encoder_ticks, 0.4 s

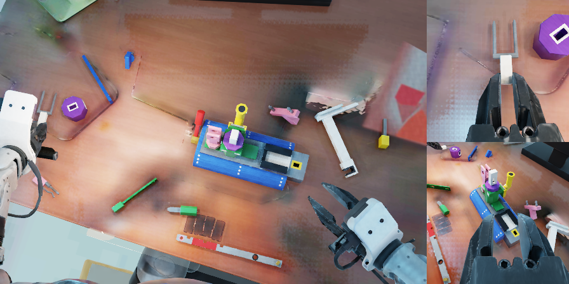R joints -46 -105 84 -31 69 -27 21, 234 -122 190, 50 78 -37, 85 -51 7, 25. L joints 14 64 12 6 -54 40 -9, 253 375 25, 65 10 -75, 11 -99 -4, 12. Camera 97 3 961, 22 6 -97, 26 -96 0
1522,853,3007,1692,2834,1742,2287,25,2203,2776,2187,2117,1435,2499,1944,12

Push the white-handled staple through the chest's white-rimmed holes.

1256,1124,2878,1851,2677,2067,2364,25,1880,2806,1980,1982,1428,2848,2291,0
